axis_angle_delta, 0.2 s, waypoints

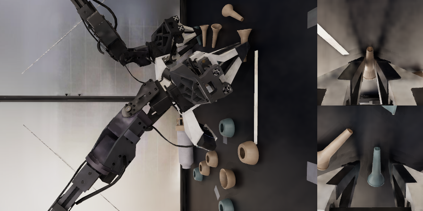R 270 -172 14, 12 -32 -94, 93 36 0, 33. L 29 -82 12, -16 -55 -82, 96 -28 0, 9. Camera -311 7 198, 99 2 -14, -14 0 -99

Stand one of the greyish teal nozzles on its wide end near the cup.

right gripper: 3.2
left gripper: 0.0
